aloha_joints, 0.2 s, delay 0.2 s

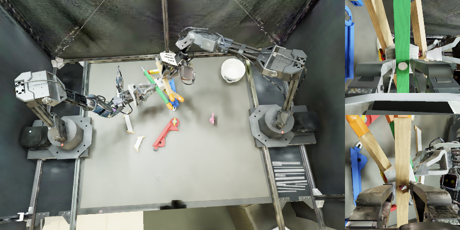R joints -33 18 -9 33 66 -144, 192 14 195, -29 51 -81, -12 82 56, 20. L joints 16 10 59 -14 -66 -84, 168 65 153, 49 -87 -5, 3 -4 100, 20. Camera -283 1 1022, 34 -1 -94, -5 -100 -1
[0.275, 0.168, 1.033, -0.249, -1.152, -1.463, 0.30, -0.579, 0.319, -0.151, 0.569, 1.155, -2.509, 0.31]

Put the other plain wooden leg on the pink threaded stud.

[0.280, 0.169, 1.035, -0.234, -1.155, -1.469, 0.00, -0.568, 0.342, -0.159, 0.576, 1.145, -2.512, 0.00]
